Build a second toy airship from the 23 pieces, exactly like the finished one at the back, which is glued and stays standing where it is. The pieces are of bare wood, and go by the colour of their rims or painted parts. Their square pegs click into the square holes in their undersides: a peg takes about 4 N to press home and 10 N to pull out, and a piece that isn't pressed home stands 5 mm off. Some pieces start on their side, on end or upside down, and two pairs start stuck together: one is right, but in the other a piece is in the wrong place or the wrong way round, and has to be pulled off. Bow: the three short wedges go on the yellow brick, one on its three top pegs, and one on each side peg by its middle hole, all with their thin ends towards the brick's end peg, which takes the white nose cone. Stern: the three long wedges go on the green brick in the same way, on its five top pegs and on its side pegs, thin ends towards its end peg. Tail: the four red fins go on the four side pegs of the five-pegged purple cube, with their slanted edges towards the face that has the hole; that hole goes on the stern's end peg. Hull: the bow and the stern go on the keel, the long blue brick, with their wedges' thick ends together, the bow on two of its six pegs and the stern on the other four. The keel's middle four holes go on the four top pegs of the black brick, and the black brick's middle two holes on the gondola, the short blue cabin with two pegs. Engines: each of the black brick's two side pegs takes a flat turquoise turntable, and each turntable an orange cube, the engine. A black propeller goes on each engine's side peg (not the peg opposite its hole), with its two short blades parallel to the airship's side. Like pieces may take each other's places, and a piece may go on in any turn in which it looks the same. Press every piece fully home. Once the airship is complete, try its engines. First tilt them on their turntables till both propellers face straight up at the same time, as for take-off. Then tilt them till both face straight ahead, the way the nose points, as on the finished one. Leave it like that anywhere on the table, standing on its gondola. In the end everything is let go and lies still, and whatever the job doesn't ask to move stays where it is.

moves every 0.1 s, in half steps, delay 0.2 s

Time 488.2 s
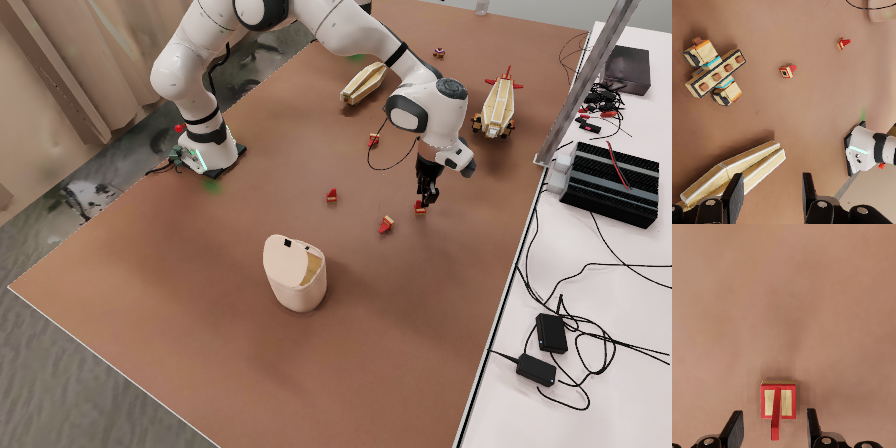C551 R558698430500600500508501400049e463582481 L583621585444569455449428452045e541546701

R502556501
R504544501
R504534501
R506520499
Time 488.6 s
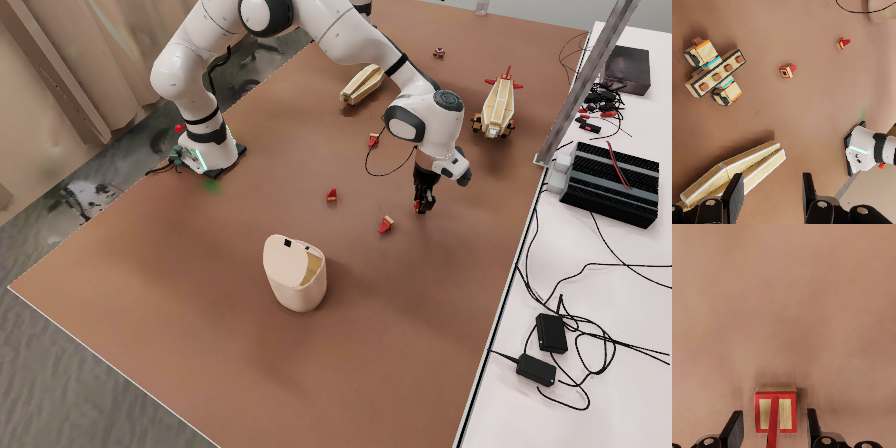C551 R557705430499600500506500400049e465585481 L583621585444569455449428452045e541546701

R507512500
R508508499
R508506499
R508506499
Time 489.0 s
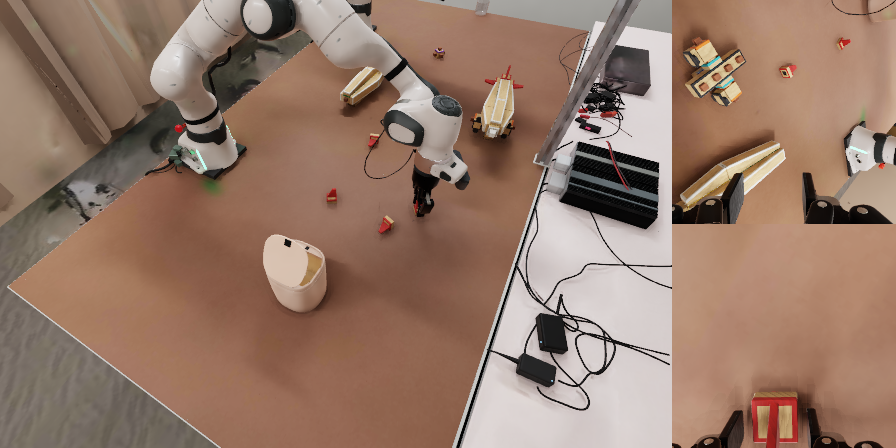C551 R557708430498600500506500400049e465587481 L583621585444569455449428452045e541546701

R508506499
R506506499
R501506498
R497506498
R496502499
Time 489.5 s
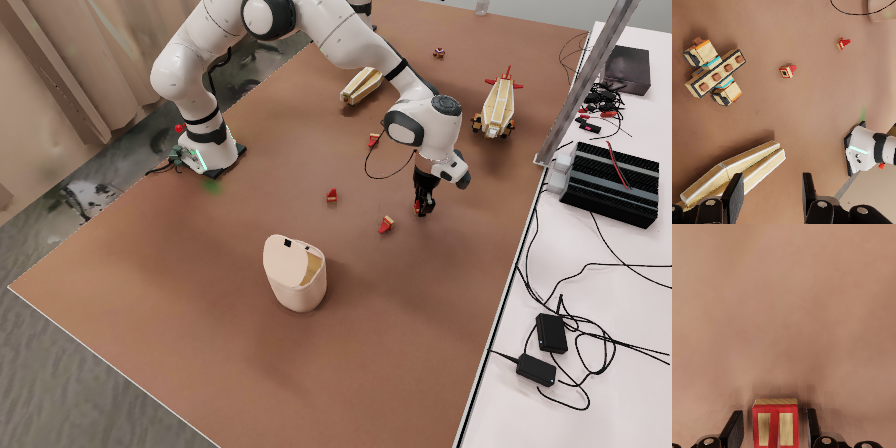C551 R558708430500600499506499400049e465587481 L583621585444569455449428452045e541546701

hold
hold
hold
hold
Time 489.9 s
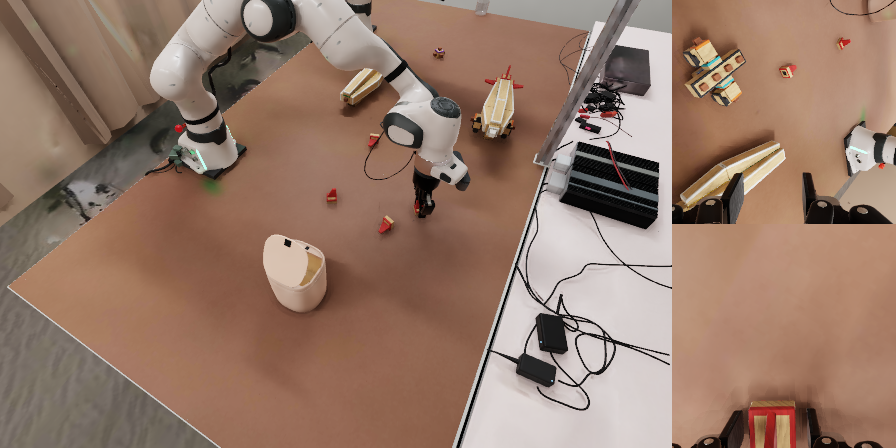C551 R558709430501600500506500400049e465587481 L583621585444569455449428452045e541546701

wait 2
R497496500
R497496500
R497496500499500502460
R497496500499500502460
R497496500499500502460
R497496500499500502468
R497496500499500502468
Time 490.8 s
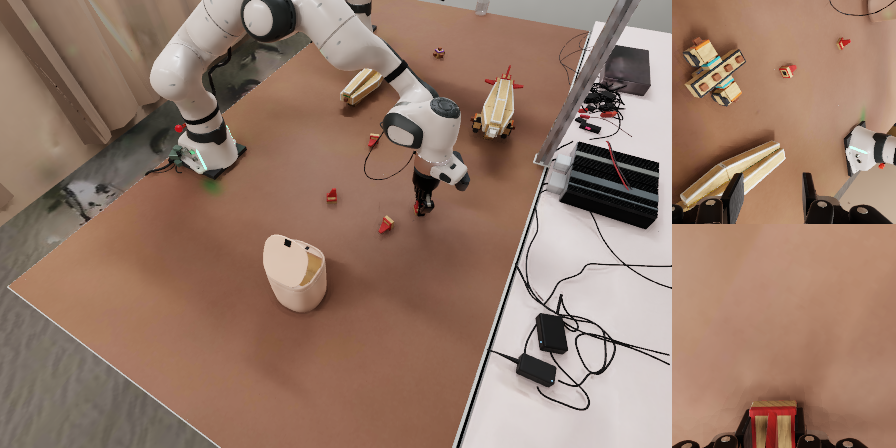C551 R558709430501600500506500400032e465587481 L583621585444569455449428452045e541546701

R497498500499500502468
hold
hold
hold
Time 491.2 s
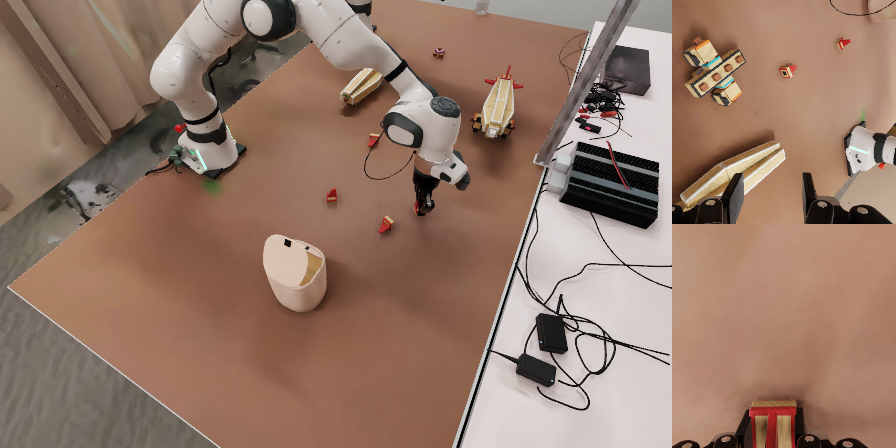C551 R558709430501600500506500400031e465587481 L583621585444569455449428452045e541546701

hold
hold
hold
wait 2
R500484500
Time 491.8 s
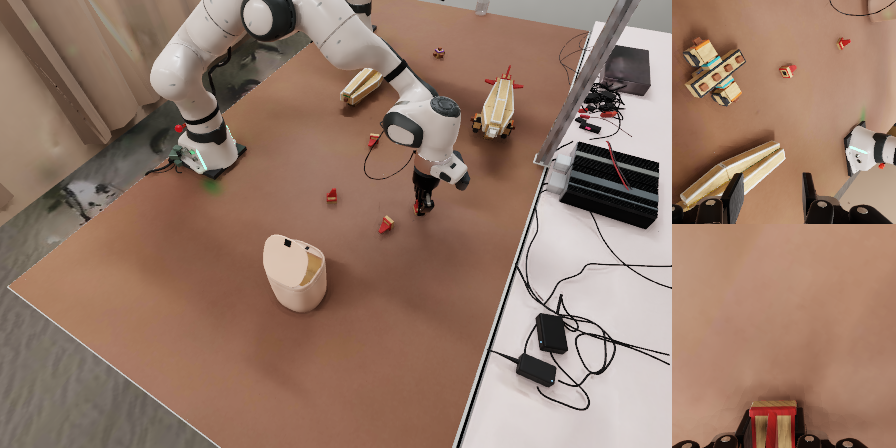C551 R558709430500600499506499400031e465587481 L583621585444569455449428452045e541546701

R499468502
R498432509502498501490
R497404518503496500490
R486402569503476500490
R471414618501460498490
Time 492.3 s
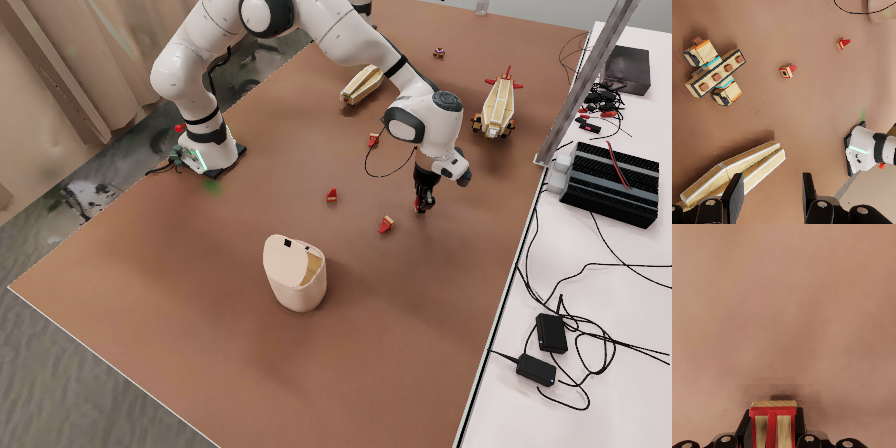C551 R558704430499600499507499400031e464584482 L583621585444569455449428452045e541546701

R460440663503440500490
R452462687503426500490
R453480690502420497490
R453488680504420495490
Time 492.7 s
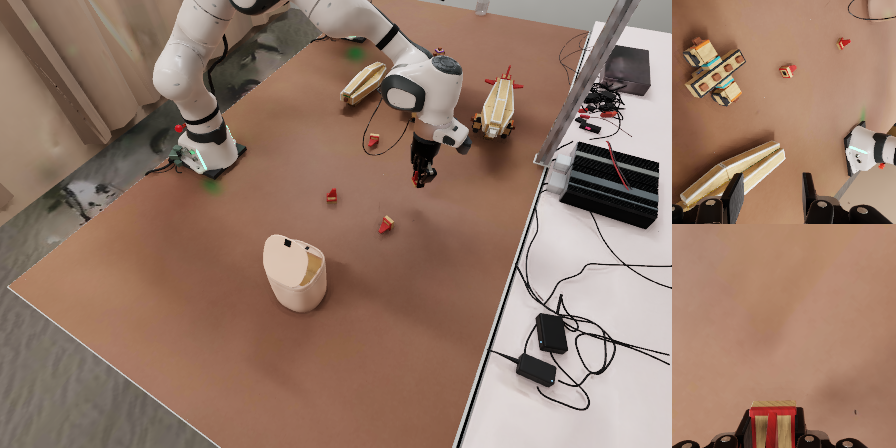C551 R555691446498600499525499403031e457573488 L583621585444569455449428452045e541546701

R455492674504422495490
R457494668504424495490
R462496667502424494490
R465498666503424492490
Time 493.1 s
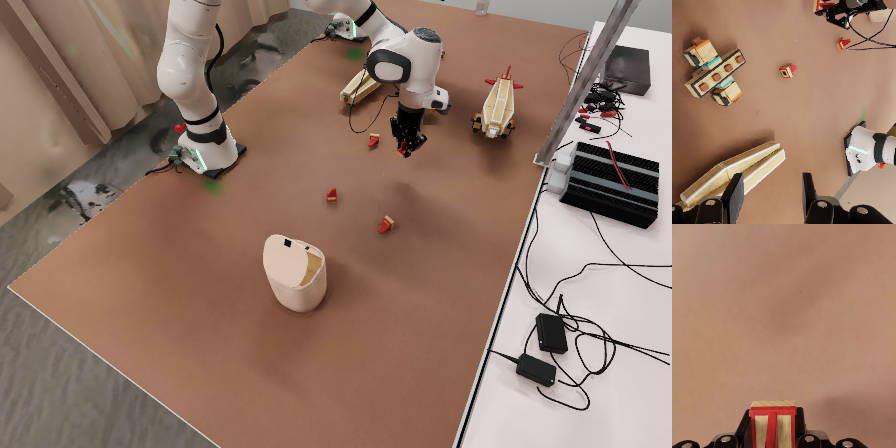C551 R548689476497600499559501419031e449563496 L583621585444569455449428452045e541546701

R468502669505424494490
R470504667504424495490
R472510667504422495490
R475514666503420492490
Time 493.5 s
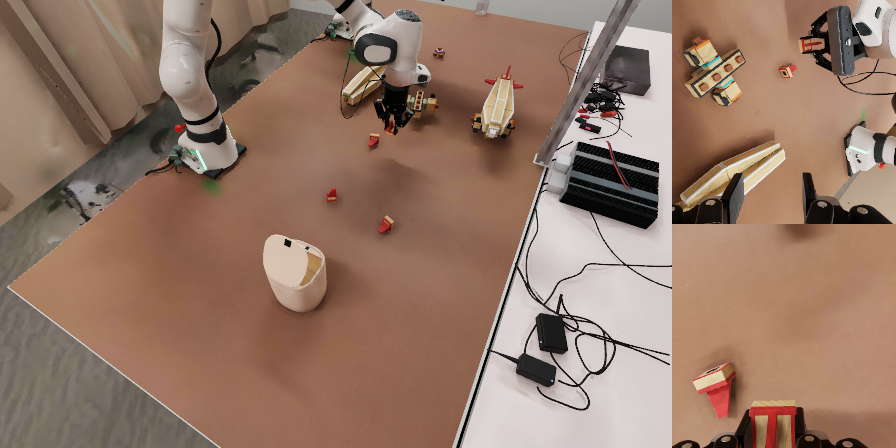C551 R541690503498600499585502447031e443559502 L583621585444569455449428452045e541546701

R478526666505422494490
R479536664505424494490
R488556629504442495490
R502578594504458495490
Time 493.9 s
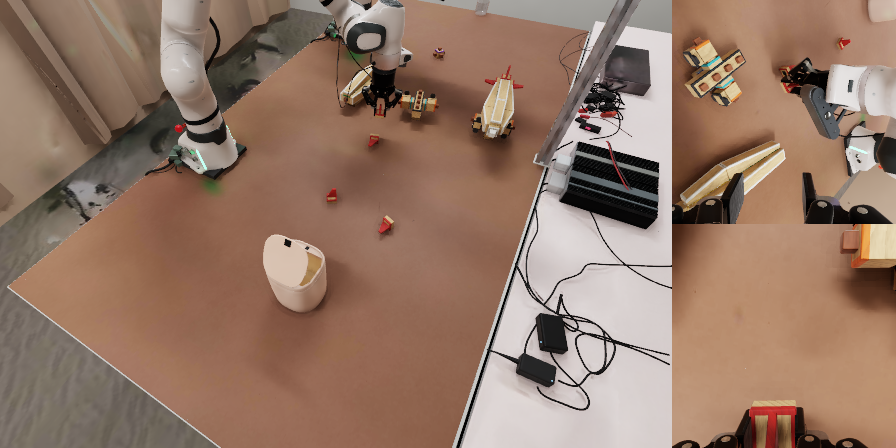C551 R533693530498600499599501483031e441558508 L583621585444569455449428452045e541546701

R517584550504474495490
R527582520505484496490
R532562507504492498490
R535542504505494496490
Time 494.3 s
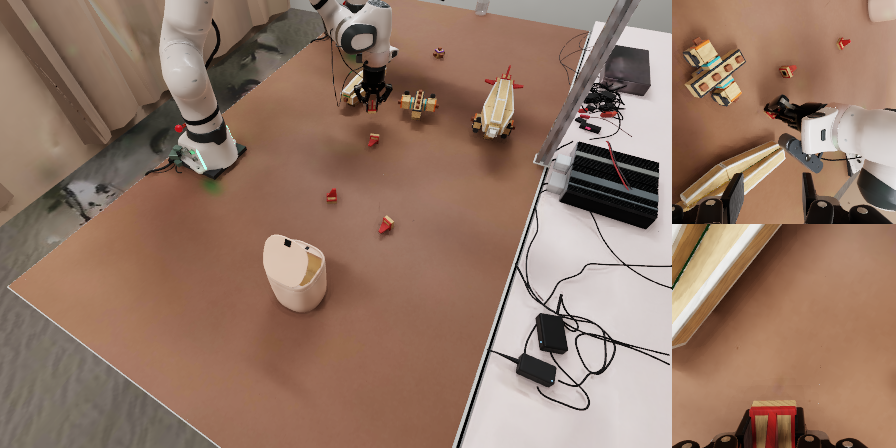C551 R528701544499600499600501503031e443561512 L583621585444569455449428452045e541546701

R538526506504494495490
R540516507504494495490
R540514507504496495490
R540516507505496496490
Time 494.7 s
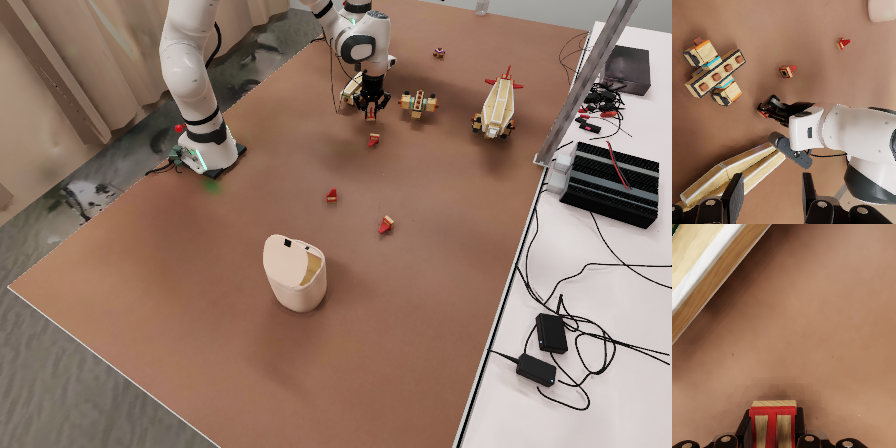C551 R528707544499600499600502504031e446564514 L583621585444569455449428452045e541546701

R540516507505496496490
R540516507505496496490
R540514507505496496490
R540514507505496496490
R535512506505496496490
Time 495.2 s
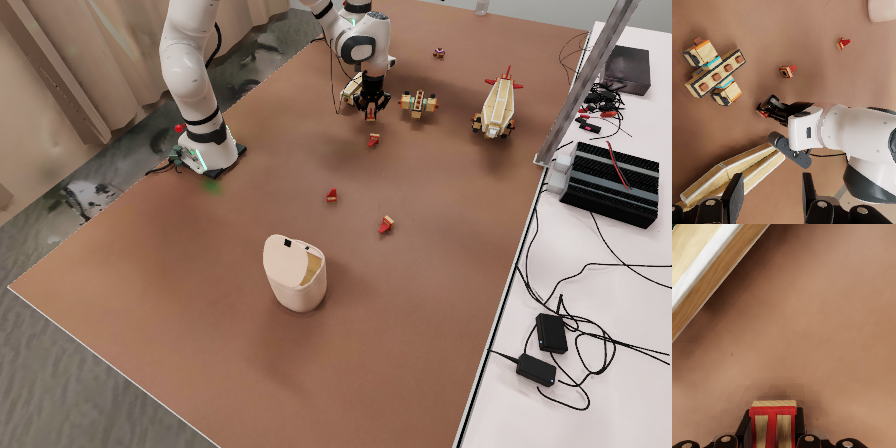C551 R528708544499600499600501504031e446564514 L583621585444569455449428452045e541546701

R524510508
R511504508
R501500508
R495498506
